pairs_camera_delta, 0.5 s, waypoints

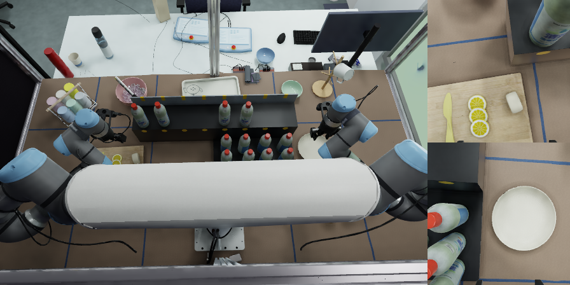R 524 -24 1287, 6 42 90, 100 -8 -3, 57. L -491 -9 1292, -2 27 96, 99 10 -1, 88. Camera 1496, -1 -39 -92

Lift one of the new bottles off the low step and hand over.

R: position x=-193 y=+31 z=-32 rotation rx=+0.8 ry=-0.5 rz=+1.1 grip=+1 | L: position x=+204 y=-3 z=-29 rotation rx=+37.2 ry=+10.3 rz=+4.2
